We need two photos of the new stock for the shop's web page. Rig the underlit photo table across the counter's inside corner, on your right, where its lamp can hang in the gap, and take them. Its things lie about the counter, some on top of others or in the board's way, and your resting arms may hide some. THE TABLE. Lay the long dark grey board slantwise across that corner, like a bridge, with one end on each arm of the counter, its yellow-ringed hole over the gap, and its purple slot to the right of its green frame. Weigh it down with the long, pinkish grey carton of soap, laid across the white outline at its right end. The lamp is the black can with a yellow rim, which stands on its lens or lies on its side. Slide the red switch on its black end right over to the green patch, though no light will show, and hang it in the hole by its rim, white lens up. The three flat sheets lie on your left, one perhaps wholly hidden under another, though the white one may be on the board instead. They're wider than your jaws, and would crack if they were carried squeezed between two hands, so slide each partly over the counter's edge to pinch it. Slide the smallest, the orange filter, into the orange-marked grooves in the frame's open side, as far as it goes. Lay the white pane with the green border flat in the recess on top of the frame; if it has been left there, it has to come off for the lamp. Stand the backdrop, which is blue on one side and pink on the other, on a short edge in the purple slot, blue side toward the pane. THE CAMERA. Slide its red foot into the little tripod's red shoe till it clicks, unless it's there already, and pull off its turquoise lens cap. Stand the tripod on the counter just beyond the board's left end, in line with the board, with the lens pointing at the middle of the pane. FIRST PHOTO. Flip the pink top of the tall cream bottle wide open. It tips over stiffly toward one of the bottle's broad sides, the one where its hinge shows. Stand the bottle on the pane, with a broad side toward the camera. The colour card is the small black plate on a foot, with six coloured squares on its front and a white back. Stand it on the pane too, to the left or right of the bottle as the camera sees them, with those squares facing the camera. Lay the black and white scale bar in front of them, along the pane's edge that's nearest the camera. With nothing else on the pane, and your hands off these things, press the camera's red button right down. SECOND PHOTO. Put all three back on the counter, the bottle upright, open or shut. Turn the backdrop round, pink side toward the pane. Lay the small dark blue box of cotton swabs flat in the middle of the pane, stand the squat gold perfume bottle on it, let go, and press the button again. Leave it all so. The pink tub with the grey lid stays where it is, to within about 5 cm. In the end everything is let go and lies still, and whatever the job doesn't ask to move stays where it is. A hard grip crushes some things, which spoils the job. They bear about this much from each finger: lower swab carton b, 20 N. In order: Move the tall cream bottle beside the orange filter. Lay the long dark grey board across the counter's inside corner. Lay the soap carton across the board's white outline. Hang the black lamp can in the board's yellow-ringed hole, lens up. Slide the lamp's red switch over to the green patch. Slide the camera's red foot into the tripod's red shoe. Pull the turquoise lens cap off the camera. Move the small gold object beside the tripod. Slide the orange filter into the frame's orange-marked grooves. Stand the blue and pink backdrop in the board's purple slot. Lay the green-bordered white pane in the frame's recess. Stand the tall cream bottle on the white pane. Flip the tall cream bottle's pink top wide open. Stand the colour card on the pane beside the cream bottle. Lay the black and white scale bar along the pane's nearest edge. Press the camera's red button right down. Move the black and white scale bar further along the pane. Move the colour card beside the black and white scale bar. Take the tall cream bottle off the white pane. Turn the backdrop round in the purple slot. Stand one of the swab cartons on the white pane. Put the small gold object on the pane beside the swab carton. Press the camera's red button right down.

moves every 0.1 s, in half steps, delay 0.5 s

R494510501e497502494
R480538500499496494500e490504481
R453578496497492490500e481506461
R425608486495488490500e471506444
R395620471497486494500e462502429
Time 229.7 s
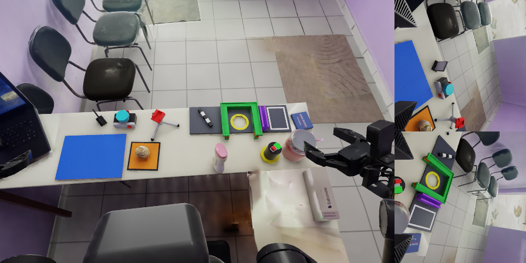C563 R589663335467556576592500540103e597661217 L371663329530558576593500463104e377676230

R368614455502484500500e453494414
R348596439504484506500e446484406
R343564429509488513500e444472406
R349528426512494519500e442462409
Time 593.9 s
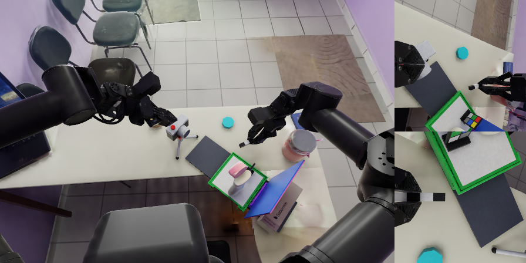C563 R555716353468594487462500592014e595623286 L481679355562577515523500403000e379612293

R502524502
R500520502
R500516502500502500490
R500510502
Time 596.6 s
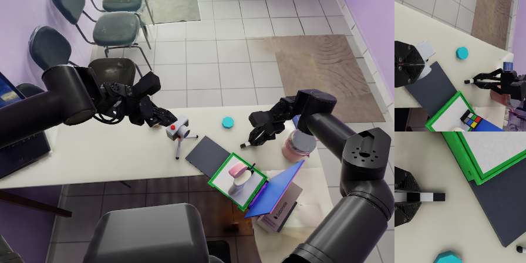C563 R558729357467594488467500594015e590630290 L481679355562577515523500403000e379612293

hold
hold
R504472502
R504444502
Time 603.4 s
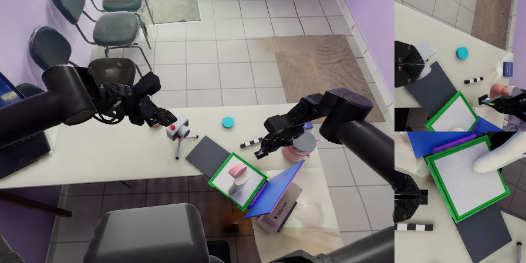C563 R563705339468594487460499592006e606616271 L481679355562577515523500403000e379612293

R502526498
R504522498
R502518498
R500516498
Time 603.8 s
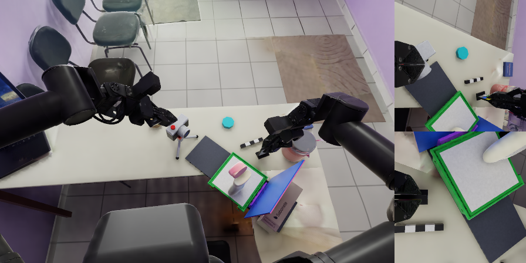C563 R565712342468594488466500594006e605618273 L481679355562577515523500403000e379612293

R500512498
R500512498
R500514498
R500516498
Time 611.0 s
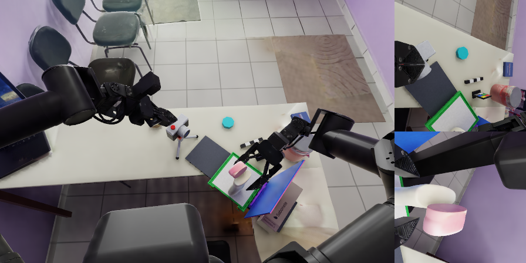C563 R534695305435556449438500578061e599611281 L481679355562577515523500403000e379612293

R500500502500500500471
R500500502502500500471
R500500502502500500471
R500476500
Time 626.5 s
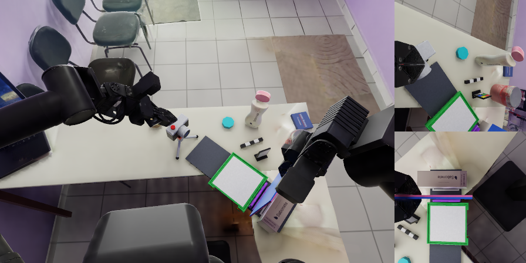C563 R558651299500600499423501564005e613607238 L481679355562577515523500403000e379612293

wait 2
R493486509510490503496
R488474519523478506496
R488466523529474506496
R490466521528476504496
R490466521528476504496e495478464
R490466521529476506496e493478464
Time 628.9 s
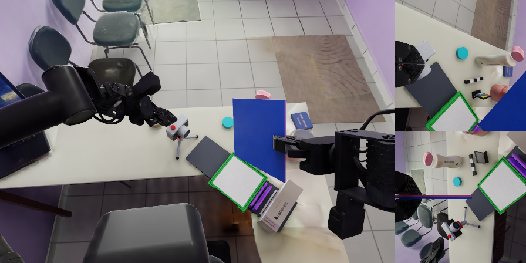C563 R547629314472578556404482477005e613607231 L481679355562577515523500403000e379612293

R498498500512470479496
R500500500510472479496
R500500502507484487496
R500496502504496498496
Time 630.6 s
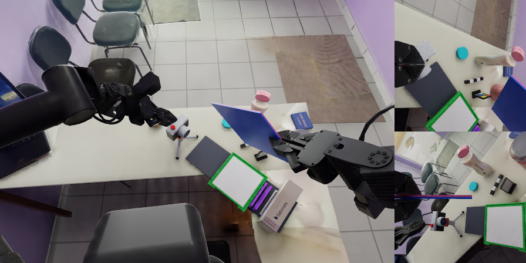C563 R547630315467574559431523432005e613607240 L481679355562577515523500403000e379612293

R499522486498466480496
R501522488498466482496
R509528485496470480496
R513530485492470481496
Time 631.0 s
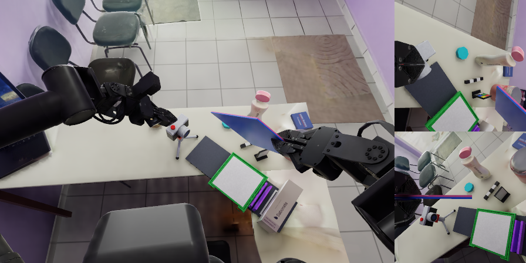C563 R548631314470579553447532422005e611599227 L481679355562577515523500403000e379612293

R511530485491468483496
R511532483489470485496
R513532483489470485496
R513532485489470483496e493480491
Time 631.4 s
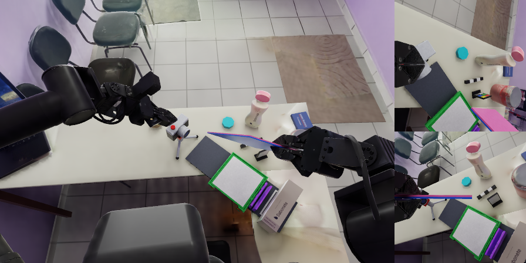C563 R549635312470584545474538411005e611602224 L481679355562577515523500403000e379612293

R513530485489470483496e494476499
R515530485489468483496
R513530487489468485496
R511530485489470485496
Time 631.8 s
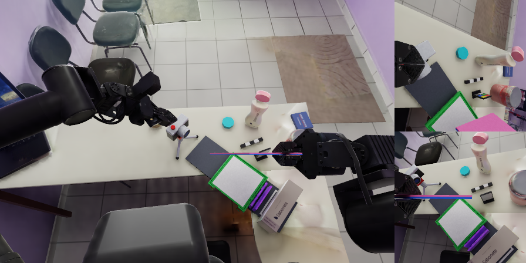C563 R551640309473590534502536407005e609600218 L481679355562577515523500403000e379612293

R509530485489468485496e497476516
R509530485489468485496e494470519
R517530487489470483496
R509518491491482491496
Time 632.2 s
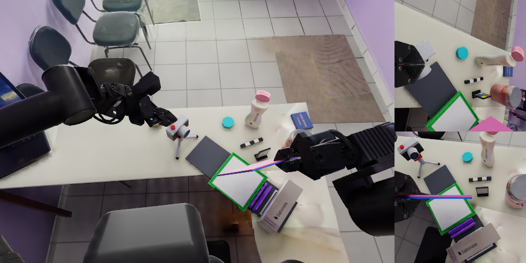C563 R553646306479595522529528408005e609597218 L481679355562577515523500403000e379612293

R503514494493484493496e493474513
R505516492495480488496e489462511
R511518491493482489496
R506512496496490494496
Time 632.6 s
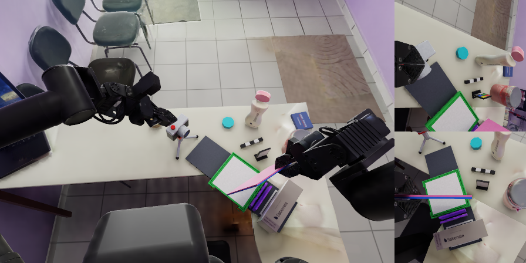C563 R555651303486598511553517417005e608594222 L481679355562577515523500403000e379612293

R504508498496492496496e486468505
R504510496496488494496e480456504
R511512493495488490496
R507512493495488492496
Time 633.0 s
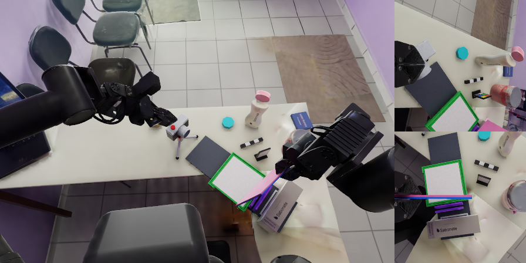C563 R556654302493600506565509425005e607590225 L481679355562577515523500403000e379612293

R505512494495488492496e487470511
R502508496496492496496e478460506
R508504497
R504502500
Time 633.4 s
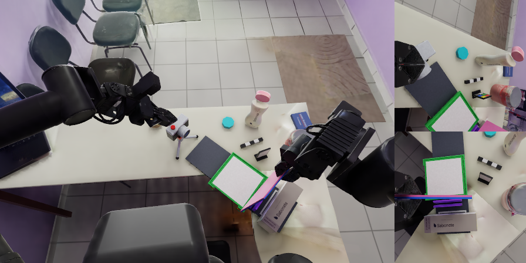C563 R557656301496600503572505431005e605585226 L481679355562577515523500403000e379612293

hold
hold
hold
R502506500
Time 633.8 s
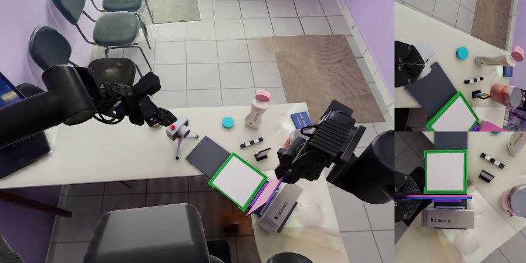C563 R558658300500600501577500436005e603580228 L481679355562577515523500403000e379612293

R502510500
R502510500e486478495
R500508498e486478495
R504504496
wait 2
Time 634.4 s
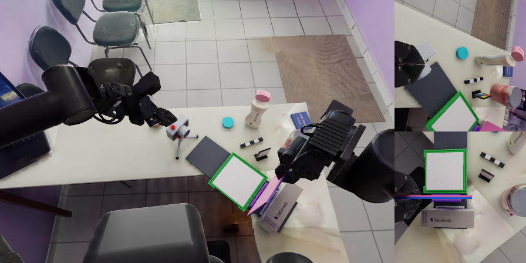C563 R558658300500600501576500436005e603579228 L481679355562577515523500403000e379612293

hold
hold
R500502500
R500504500
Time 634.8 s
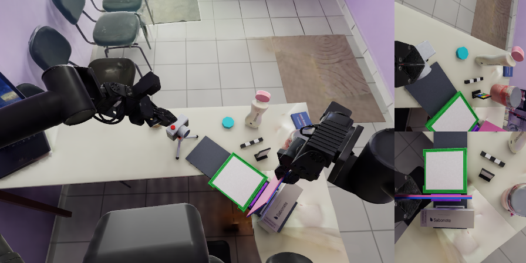C563 R558659300500600500576500436005e601577228 L481679355562577515523500403000e379612293

R502506500
R502506500e488482497
R500510500e486480497
R502512498
R500514500
R500514500
R500518498
R500522498
R498528498
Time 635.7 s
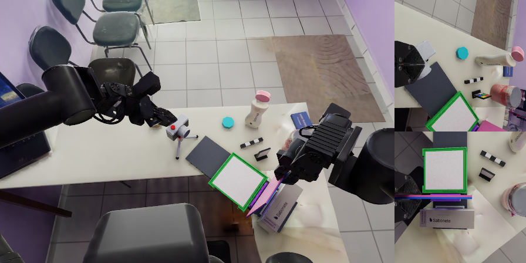C563 R558661300500600500576500435005e600575228 L481679355562577515523500403000e379612293

R498530498
R498526498
R501518494502500502496
R505512492504500504496
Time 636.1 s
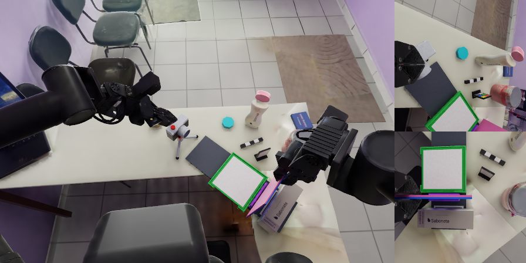C563 R559664300501600501576500435005e600575229 L481679355562577515523500403000e379612293

R507508491
R506504497
R504502498502500504496e491490487
R508504495e488488481
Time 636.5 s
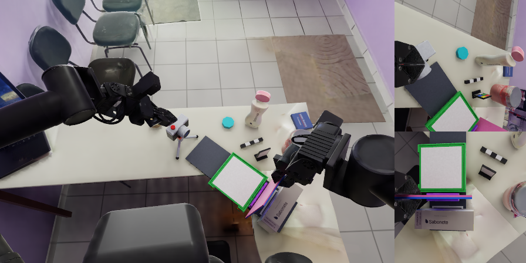C563 R559669300500600501576500435005e601575230 L481679355562577515523500403000e379612293

R510504495504502504496
R508504495
R506502497
hold
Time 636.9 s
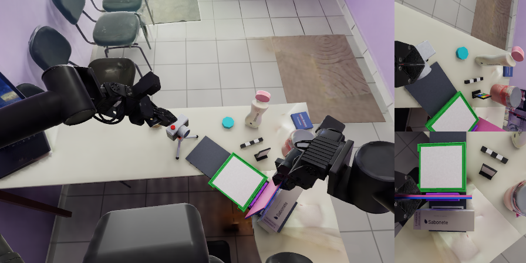C563 R559671299498600503576503436005e600575228 L481679355562577515523500403000e379612293

hold
hold
R500500500500498500532
R500500500500498500532
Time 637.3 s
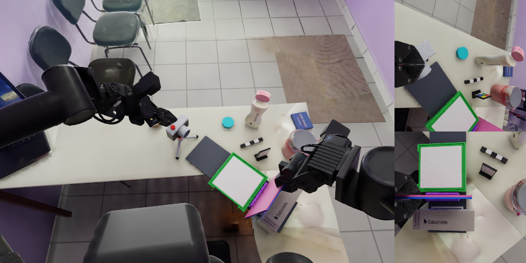C563 R561671298496600505576506435005e599574224 L481679355562577515523500403000e379612293

R500498502500500500526
R500498502500500500511
hold
hold
hold
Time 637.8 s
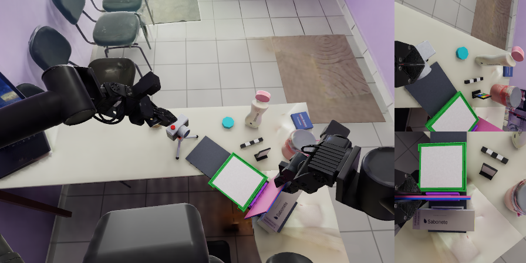C563 R561672298496600505576506436017e599574224 L481679355562577515523500403000e379612293

hold
R500476498
R502452496
R508438501
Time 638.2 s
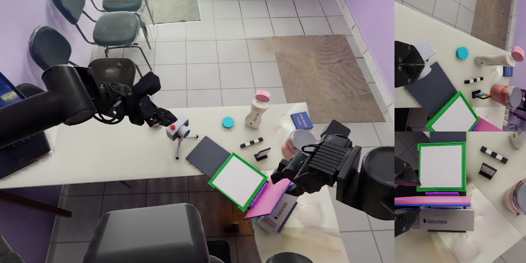C563 R561671298496600505576506436035e598574224 L481679355562577515523500403000e379612293

R506436503
R504462506
R504488506
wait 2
R503496508502504502500e502504496
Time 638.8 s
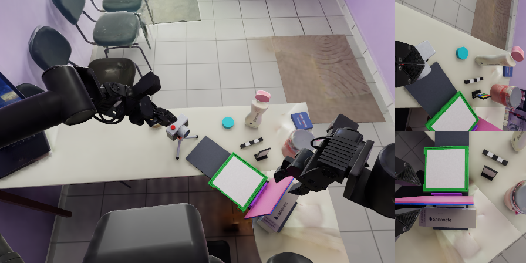C563 R561662297495600503576506436035e597572221 L481679355562577515523500403000e379612293

R505490534509516511500e512516497
R508480570516530525500e526534500
R519472603521544536500e539552505
R537466629524556546500e545568512
R559466646523566554500e550582520
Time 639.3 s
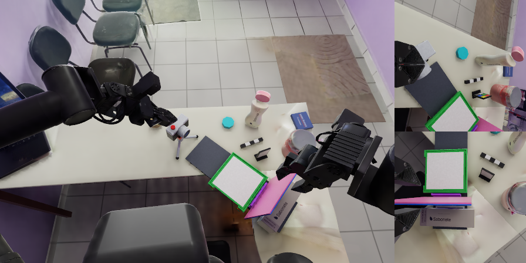C563 R561659297495600505576507436035e596573219 L481679355562577515523500403000e379612293

R585476653519572559500e549592532
R607498653515578561500e546600544
R621530648505580562500e537602559
R622568636495578559500e529598578
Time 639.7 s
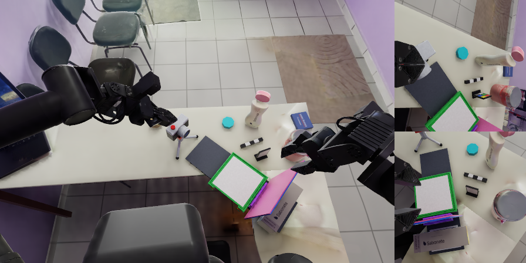C563 R564654314479596520554528421035e601580220 L481679355562577515523500403000e379612293

R615604623486576551500e516592591
R597632602476572544500e503580602
R573646584469566537500e491566611
R552646564464558525500e480550614
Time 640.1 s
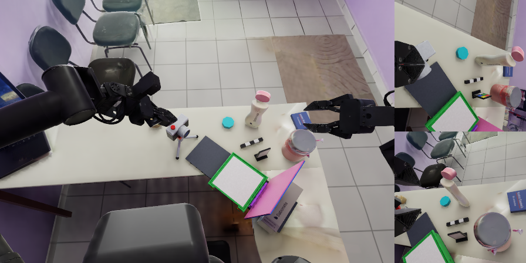C563 R584651345461578549489549414035e610598228 L481679355562577515523500403000e379612293

R534636541461552515500e469534613
R522616524460546507500e461520608
R517588511462538501500e456506598
R514560503468532497500e455496586
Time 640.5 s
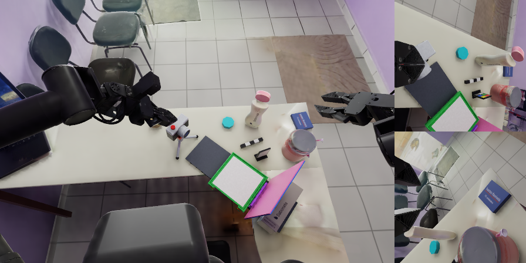C563 R607674369466572561430525433035e613616246 L481679355562577515523500403000e379612293

R516536497473526492500e458490570
R515518493477520490500e465488555
R509506493483514491500e471488541
R504500496492508495500e484492521
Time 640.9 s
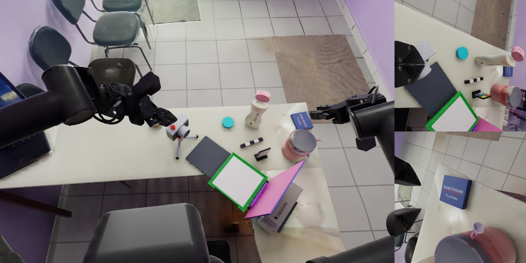C563 R614701375479585549408501461035e607622268 L481679355562577515523500403000e379612293

R504500498e495496508
hold
hold
hold
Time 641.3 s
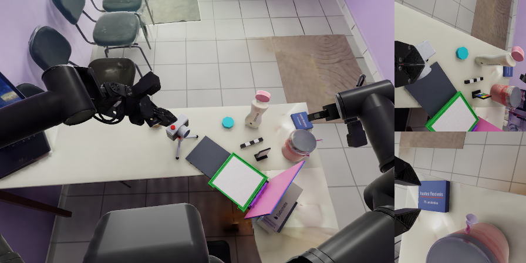C563 R617708374491593535403499478035e600621281 L481679355562577515523500403000e379612293

hold
hold
hold
hold
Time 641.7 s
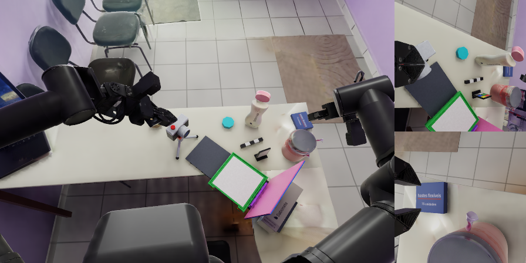C563 R618708374493594533402500480035e598620284 L481679355562577515523500403000e379612293

R499528510500502500540
R496556520500502500540
R493558515498500500539
R493560515498500500522
R496566522498502500510
R495548510
R498536504
